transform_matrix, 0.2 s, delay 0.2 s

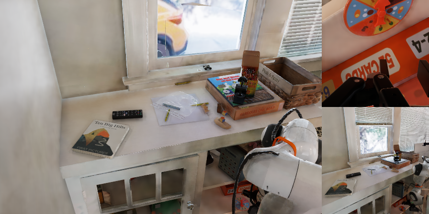R 320 -429 -588, 66 -21 -72, 64 67 39, 37. Camera -165 555 714, 66 -49 -57, -60 -80 0
matrix: -0.398 0.636 0.662 0.320 0.717 0.665 -0.208 -0.429 -0.573 0.391 -0.720 -0.588; gripper: 0.037

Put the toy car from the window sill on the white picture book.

matrix: -0.307 0.512 0.802 0.256 0.793 0.604 -0.082 -0.433 -0.526 0.611 -0.591 -0.520
